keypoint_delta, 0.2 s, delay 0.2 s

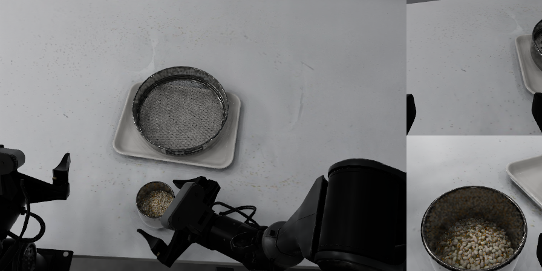R -74 675 236, -75 46 47, 53 -1 85, 104. L -288 583 294, 4 43 90, 99 9 -9, 105. Camera 726, 0 87 50, 100 0 0

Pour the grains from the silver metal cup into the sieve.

R492507507501497504497501496
